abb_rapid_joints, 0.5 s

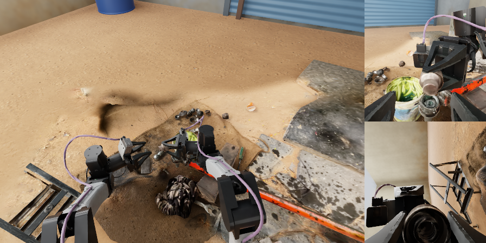R joints 13 112 71 28 -72 81, 418 61 281, 8 99 -7, -7 -7 -100, 38. L joints 15 87 44 39 71 4, 382 135 312, 55 -83 -2, -83 -55 1, 50. Camera -44 -39 925, 69 4 -73, 4 -100 -2
T_ROB_R: MoveAbsJ [13.2,112.1,70.7,28.4,-71.8,81.4], vmax, fine, tool0;
T_ROB_R: g_MoveTo 38.4;
T_ROB_L: MoveAbsJ [14.6,86.7,43.7,39.0,71.0,3.5], vmax, fine, tool0;
T_ROB_L: g_MoveTo 50.2;

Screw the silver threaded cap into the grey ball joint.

T_ROB_R: MoveAbsJ [14.6,113.6,70.8,41.2,-73.4,90.2], vmax, fine, tool0;
T_ROB_R: g_MoveTo 0.2;
T_ROB_L: MoveAbsJ [14.0,88.9,41.6,45.5,72.3,0.7], vmax, fine, tool0;
T_ROB_L: g_MoveTo 49.9;
